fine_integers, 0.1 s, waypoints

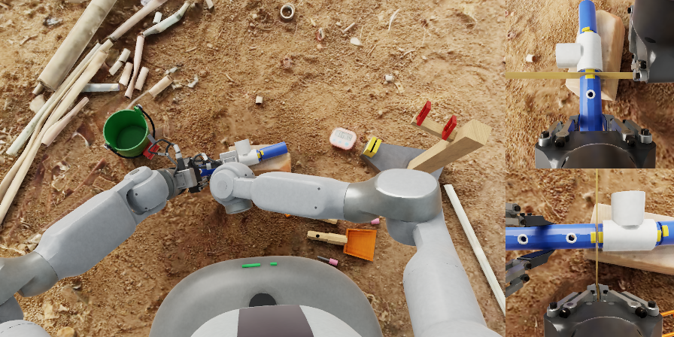R 406 58 74, 19 -1 -98, 22 -97 5, 2. L 460 136 95, 39 -39 -83, -92 -25 -31, 32. Camera 148 25 1255, 26 0 -97, -2 -100 0
40607,5831,7366,30751,3563,2879,195,46022,13583,9452,22681,-18951,8890,3191

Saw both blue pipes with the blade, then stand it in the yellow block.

41153,5903,7471,30728,3604,2855,0,46037,13638,9453,22605,-18940,8826,0
